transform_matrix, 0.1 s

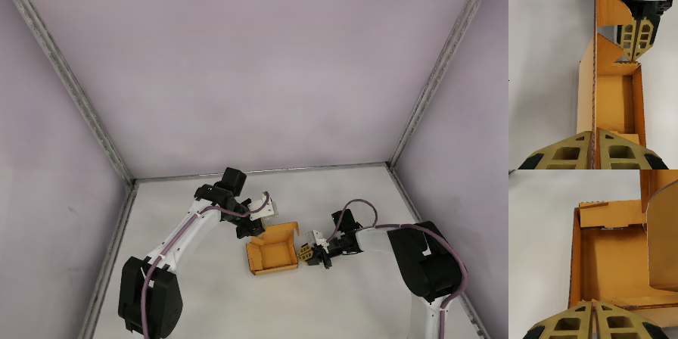R 328 -86 50, -5 93 -36, 100 5 -2, 0. L 373 34 177, 6 -60 -80, -99 -10 1, 1. Camera -41 63 884, 68 -2 -73, -7 -100 -3
right matrix: 0.002 0.999 -0.050 0.328 0.357 0.046 0.933 -0.086 0.934 -0.020 -0.356 0.050; gripper: 0.000
left matrix: 0.085 -0.995 0.058 0.373 -0.794 -0.103 -0.599 0.034 0.601 0.005 -0.799 0.177; gripper: 0.001

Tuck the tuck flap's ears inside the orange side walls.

left matrix: 0.086 -0.995 0.050 0.379 -0.789 -0.099 -0.607 0.034 0.608 0.013 -0.793 0.178; gripper: 0.000
